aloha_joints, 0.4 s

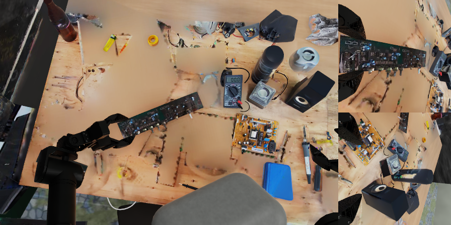R joints 39 -10 -44 -115 -6 16 59, 266 -452 181, 76 28 -59, 35 -94 0, 92. L joints -12 21 -11 -59 -18 -16 -61, 431 142 33, 23 -75 -62, -97 -22 -10, 60. Camera 154 49 1220, 25 -4 -97, -17 -98 0
[-0.208, 0.361, -0.190, -1.033, -0.310, -0.273, -1.058, 0.64, 0.681, -0.179, -0.776, -2.006, -0.112, 0.277, 1.021, 1.00]

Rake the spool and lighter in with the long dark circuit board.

[-0.019, 0.395, -0.200, -1.499, -0.678, -0.267, -0.709, 0.20, 0.681, -0.179, -0.776, -2.006, -0.112, 0.277, 1.021, 1.00]
